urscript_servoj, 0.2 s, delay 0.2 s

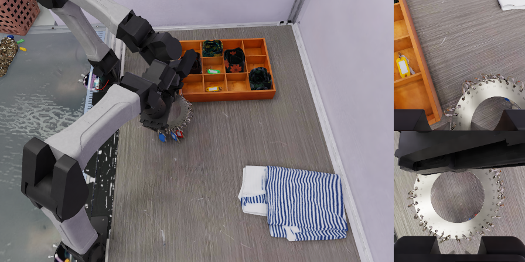R joints 58 107 91 -57 -4 -13, 202 15 109, 10 28 -95, 95 -32 1, 15. L joints -30 73 48 -31 0 -8, 248 155 86, 48 -28 -83, -39 -92 8, 27. Camera 291 -361 832, 3 45 -89, 100 -7 0
servoj([1.0100, 1.8620, 1.5926, -1.0028, -0.0630, -0.2330]) # right
rq_move(204) # right
servoj([-0.5205, 1.2772, 0.8384, -0.5417, 0.0033, -0.1404]) # left
rq_move(160) # left

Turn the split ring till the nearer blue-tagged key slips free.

servoj([1.0023, 1.8988, 1.6193, -1.0337, -0.0742, -0.2469]) # right
rq_move(203) # right
servoj([-0.5146, 1.2748, 0.8392, -0.5172, 0.0189, -0.1439]) # left
rq_move(255) # left
